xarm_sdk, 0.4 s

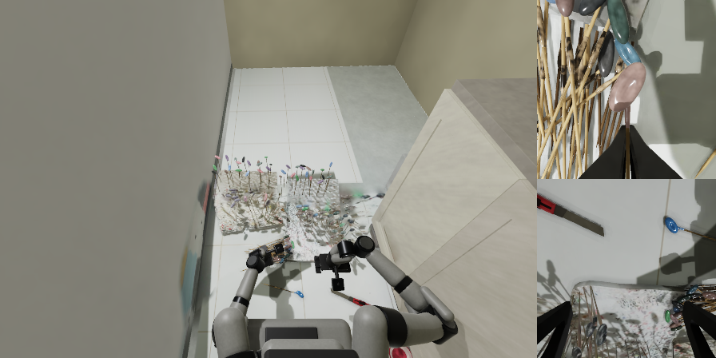R 351 -166 258, -1 1 -100, -2 100 1, 89. L 474 84 54, 12 -35 -93, -95 -30 -1, 3. Camera -42 72 1329, 64 1 -77, -1 -100 -2
right.set_servo_cartesian([350.7, -165.6, 258.4, 179.4, -0.7, -178.9])
right.set_gripper_position(839)
left.set_servo_cartesian([474.0, 84.2, 54.3, -179.4, -21.6, -72.5])
left.set_gripper_position(24)

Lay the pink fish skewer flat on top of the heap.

left.set_servo_cartesian([484.9, 98.0, 54.0, -179.7, -22.0, -68.8])
left.set_gripper_position(0)
